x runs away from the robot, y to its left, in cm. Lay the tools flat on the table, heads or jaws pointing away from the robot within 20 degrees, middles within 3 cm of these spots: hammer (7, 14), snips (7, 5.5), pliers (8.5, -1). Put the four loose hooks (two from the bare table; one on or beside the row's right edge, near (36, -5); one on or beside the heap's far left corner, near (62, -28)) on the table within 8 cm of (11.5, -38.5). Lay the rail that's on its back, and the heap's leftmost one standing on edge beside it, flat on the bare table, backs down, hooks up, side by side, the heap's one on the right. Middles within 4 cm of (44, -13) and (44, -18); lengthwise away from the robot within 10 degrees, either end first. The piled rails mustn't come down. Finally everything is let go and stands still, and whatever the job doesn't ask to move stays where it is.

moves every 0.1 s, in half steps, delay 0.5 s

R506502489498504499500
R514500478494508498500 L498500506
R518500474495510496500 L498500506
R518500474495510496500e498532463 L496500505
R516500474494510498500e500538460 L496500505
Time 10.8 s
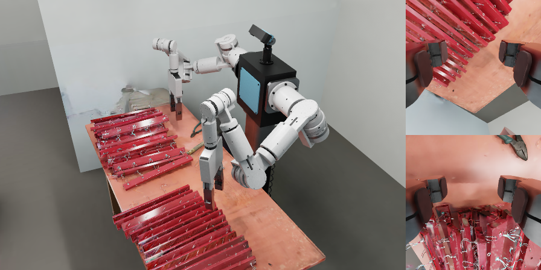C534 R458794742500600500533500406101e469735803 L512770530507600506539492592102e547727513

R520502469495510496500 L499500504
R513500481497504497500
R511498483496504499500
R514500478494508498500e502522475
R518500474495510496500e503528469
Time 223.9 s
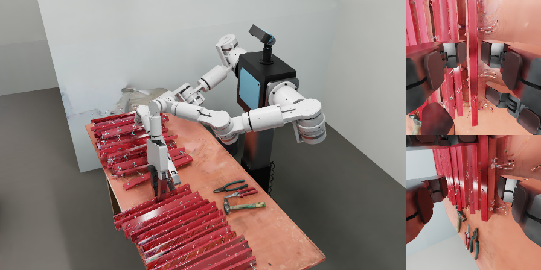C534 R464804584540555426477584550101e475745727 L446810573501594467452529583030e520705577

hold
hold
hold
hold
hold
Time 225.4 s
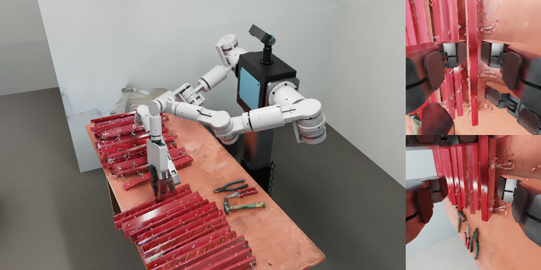C534 R464804584540555426477584550101e475745727 L446810573501594467452529583030e520705577

hold
hold
L500500500500500500505
hold
hold
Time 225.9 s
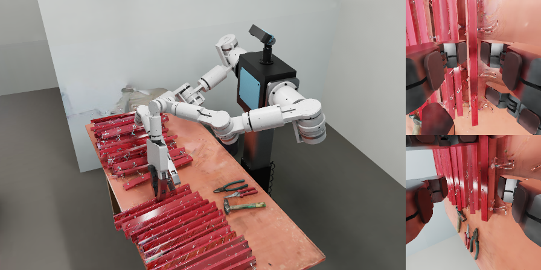C534 R464804584540555426477584550101e475745727 L446810573501594467452529583034e520705577

L500500500500500500505
hold
hold
L500500500500500500505
hold
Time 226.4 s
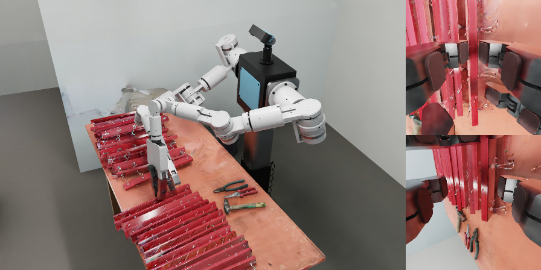C534 R464804584540555426477584550101e475745727 L446810573501594467452529583029e520705577

hold
L500500500501500498506
hold
hold
L500500500498500499505
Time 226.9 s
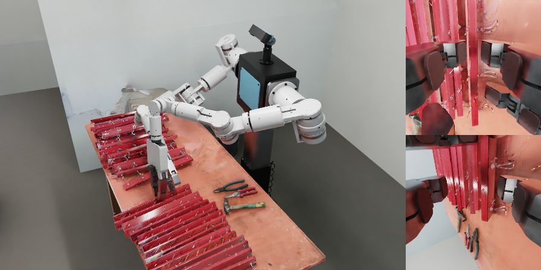C534 R464804584540555426477584550101e475745727 L446810573501594467452529583030e520705577

hold
hold
L500500500500500500505
hold
hold
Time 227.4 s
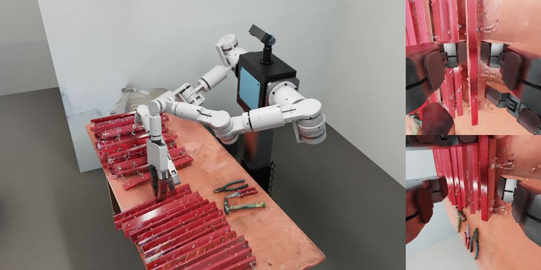C534 R464804584540555426477584550101e475745727 L446810573502595468452529583034e520705577

L500500500500500500505
hold
hold
L500500500500500500506
hold
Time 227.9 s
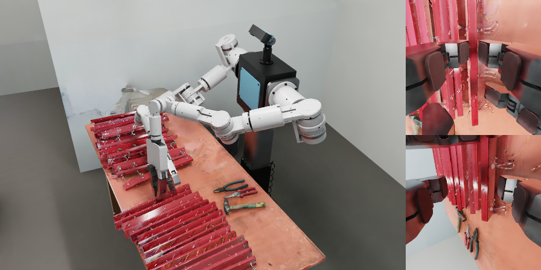C534 R464804584540555426477584550101e475745727 L446810573501594467452529583030e520705577

hold
L500500500500500500506
hold
hold
L500500500500500500506
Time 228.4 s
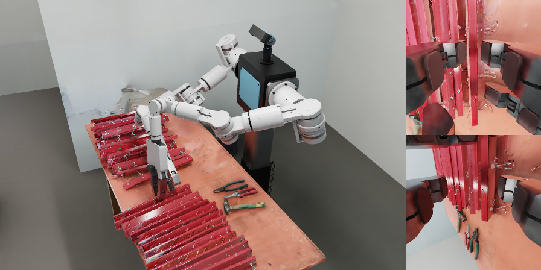C534 R464804584540555426477584550101e475745727 L446810573501594467452529583030e520705577

hold
hold
L500500500500500500506
hold
hold
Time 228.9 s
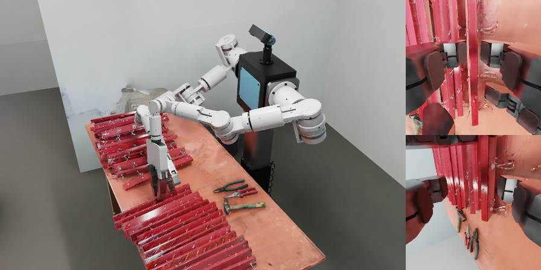C534 R464804584540555426477584550101e475745727 L446810573501594467452529583034e520705577

L500500500500500500506
hold
hold
L500500500500500500506
hold
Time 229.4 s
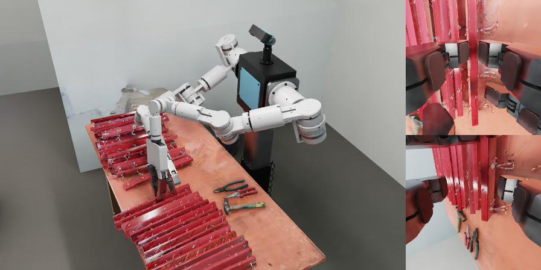C534 R464804584540555426477584550101e475745727 L446810573501594467452529583029e520705577

hold
L500500500500500500506
L503488497502500501500
L505478493504500501500
L505474487506500502508
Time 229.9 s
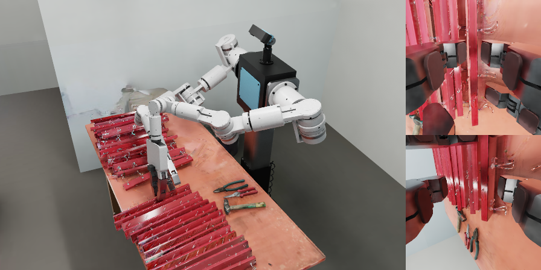C534 R464804584540555426477584550101e475745727 L446810573501594467452529583030e520705576

L504474489506500502500e504528459
L503478491e504534476
L511492493506498502510
L513494481506500502500
L516496472506500502500
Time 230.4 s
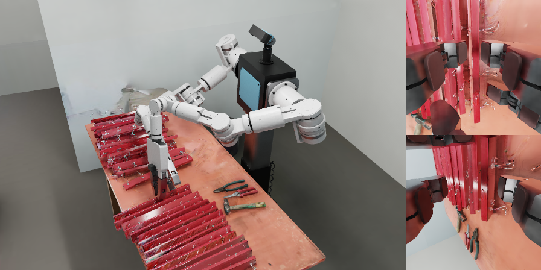C534 R464804584540555426477584550101e475745727 L446807572501595469452528583033e520706572

L516496474e512550472
L515496476504500501500e512552483
L519502483506498500510
L509498486
L513498481504500501500
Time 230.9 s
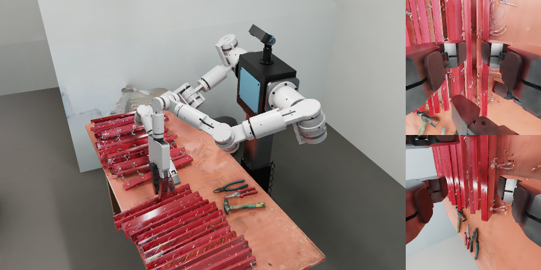C534 R464804584540555426477584550101e475745727 L448802568498596473451523584037e521712561

L516494480506500502506
L517494476e513530475
L519496477504500501507e514530479
L519498481506500502500
L518496479506500502500
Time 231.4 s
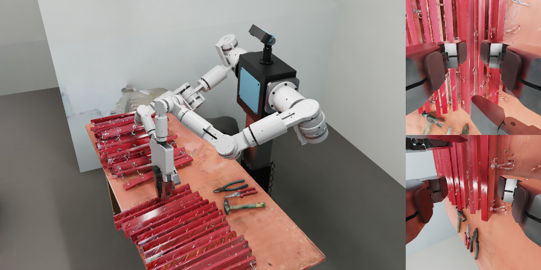C534 R464804584540555426477584550101e475745727 L452801563497597476451520585036e524720554

L514498486504500501507
L518498492503498499500
L525498496504500499500
L527496497504500501510
L527498495
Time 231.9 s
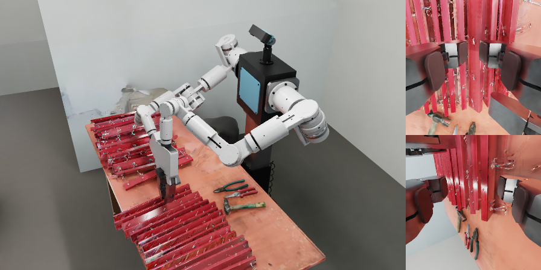C534 R464804584540555426477584550101e475745727 L457800557496598480450515585036e527726546

L527498495502500501500
L529496496504500499508
L518498498
L515500505e505518504
L521500512500500500508e505522508
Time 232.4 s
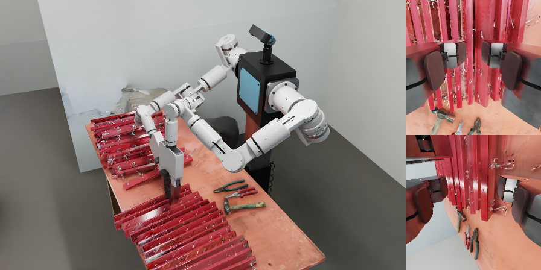C534 R464804584540555426477584550101e475745727 L462799556496598483450512586036e530730541

L524502517
L524500515
L525500513503500499506
L525500513
L517500511
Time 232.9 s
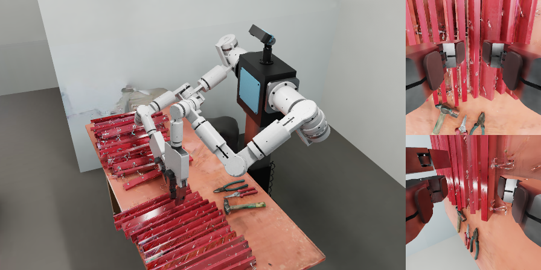C534 R464804584540555426477584550101e475745727 L469798555496599485450511586041e533734539

L517500512500500500508
L522500514
L524500517
L524502517503500499507
L524502517
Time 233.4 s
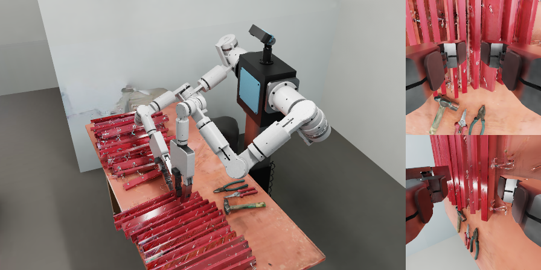C534 R464804584540555426477584550101e475745727 L475798559496599486450511586040e534738540

L524500515
L517500512500500500506
L517500512
L522500516
L524500517503502499507
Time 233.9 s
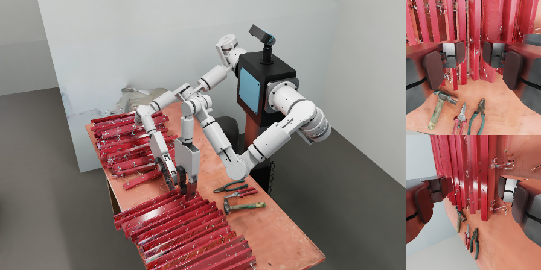C534 R464804584540555426477584550101e475745727 L480798562497599486449510586041e535742542

L524502517
L524500517
L524500517500500500506
L516500514e501498492
L510502519e496490492
